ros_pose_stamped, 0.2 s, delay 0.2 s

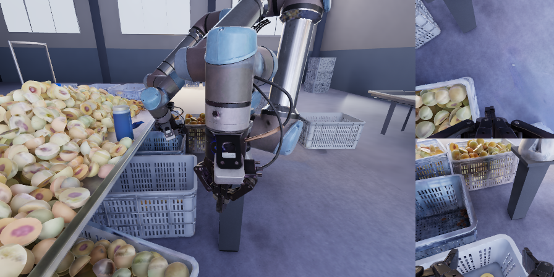R 282 45 430, -13 -64 -76, -98 21 0, 88. L 50 656 520, 1 1 -100, -89 46 -1, 0. Camera 62 991 804, 5 -92 -38, -100 -6 1
right_pose: {position: {x: 0.2817, y: 0.0450, z: 0.4302}, orientation: {x: 0.588, y: -0.729, z: 0.221, w: 0.271}}
right_gripper: {position: 0.0876}
left_pose: {position: {x: 0.0501, y: 0.6562, z: 0.5200}, orientation: {x: -0.519, y: 0.855, z: 0.000, w: 0.006}}
left_gripper: {position: 0.0000}

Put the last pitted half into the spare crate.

right_pose: {position: {x: 0.2807, y: 0.0473, z: 0.4813}, orientation: {x: 0.575, y: -0.740, z: 0.216, w: 0.275}}
left_pose: {position: {x: 0.0501, y: 0.6563, z: 0.5200}, orientation: {x: -0.519, y: 0.855, z: 0.000, w: 0.006}}
